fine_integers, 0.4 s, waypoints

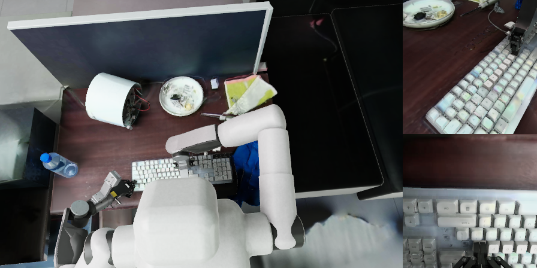R 289 32 31, 0 0 -100, -1 100 0, 0. L 246 250 33, 49 -57 -65, -76 -65 0, 0. Camera 5 -33 1188, 35 -2 -94, -9 -100 -2
28943,3192,3081,218,-31400,-52,0,24615,25015,3284,23411,-10790,10768,0

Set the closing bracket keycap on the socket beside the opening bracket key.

30325,1222,4787,-389,-31435,-31,2600,24616,25014,3283,23404,-10795,10777,0
